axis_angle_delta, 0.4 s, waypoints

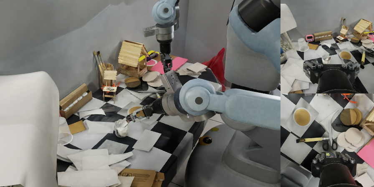R 359 -39 85, -9 -6 -99, 62 -78 -1, 38. L 296 320 136, 77 -24 -59, -29 -96 2, 104. Camera -124 1007 713, 43 -73 -53, -86 -51 0

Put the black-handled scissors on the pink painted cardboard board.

right position: 0.8 0.9 -5.3; rotation: -0.52 0.52 -0.68 3.3; gripper: 3.8
